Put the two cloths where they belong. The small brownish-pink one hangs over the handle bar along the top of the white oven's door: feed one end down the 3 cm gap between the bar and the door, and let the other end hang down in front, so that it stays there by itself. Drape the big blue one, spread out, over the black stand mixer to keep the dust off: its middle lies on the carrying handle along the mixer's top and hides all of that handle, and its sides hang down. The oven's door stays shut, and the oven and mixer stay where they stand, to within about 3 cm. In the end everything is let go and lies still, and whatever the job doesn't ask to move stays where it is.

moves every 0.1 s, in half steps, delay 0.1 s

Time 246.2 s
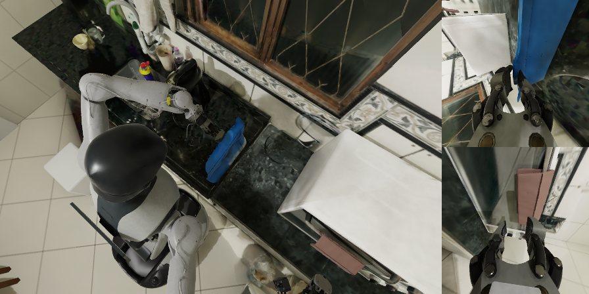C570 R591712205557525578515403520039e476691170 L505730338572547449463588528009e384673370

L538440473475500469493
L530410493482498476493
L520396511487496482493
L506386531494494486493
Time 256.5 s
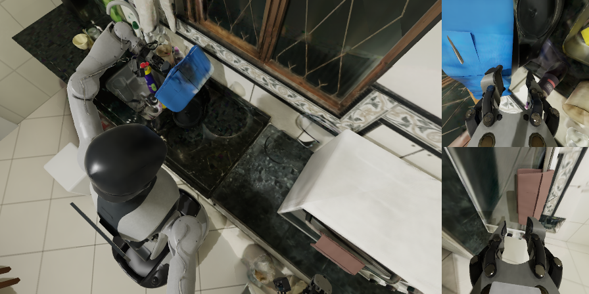C570 R591712205557525578515403520039e476691170 L431726432567569473444571542045e360680374

L458476514504484507500
L442468518507480510500
L434460521508476511500
L434460521508476511500
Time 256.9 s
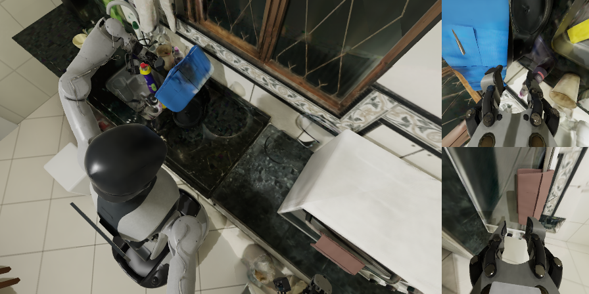C570 R591712205557525578515403520039e476691170 L420721436565575485433565536045e354677371

L450468516506482508500
L467478510503488506500
L486492503
L496498499
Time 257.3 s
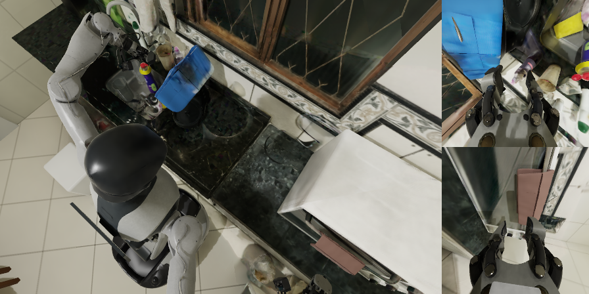C570 R591712205557525578515403520039e476691170 L413716438563578493428561532045e350674367

hold
hold
hold
hold
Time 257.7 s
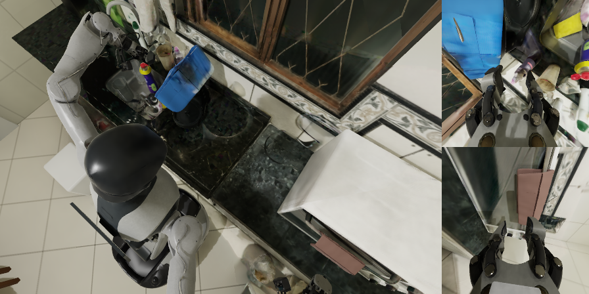C570 R591712205557525578515403520039e476691170 L413716438563578493428561531045e350673367

hold
hold
hold
hold
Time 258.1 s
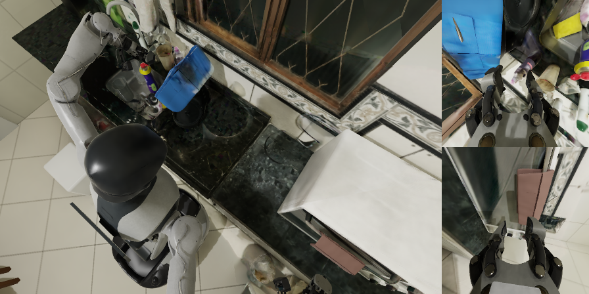C570 R591712205557525578515403520039e476691170 L413716438563578493427561531045e350673367

hold
hold
hold
hold
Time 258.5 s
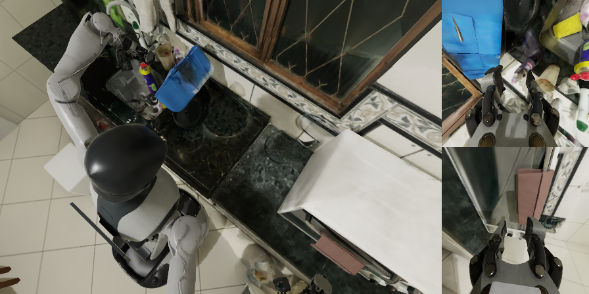C570 R591712205557525578515403520039e476691170 L413716438563578493427561531045e350673367

hold
hold
hold
hold
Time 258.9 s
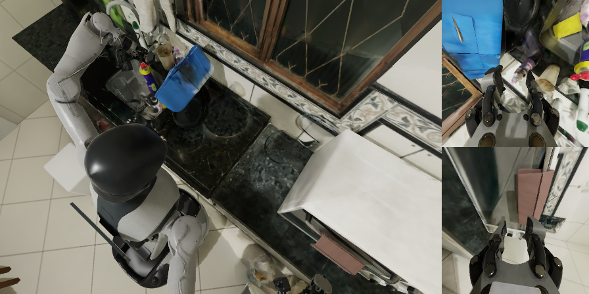C570 R591712205557525578515403520039e476691170 L413716438563578493427561531045e350673367

done
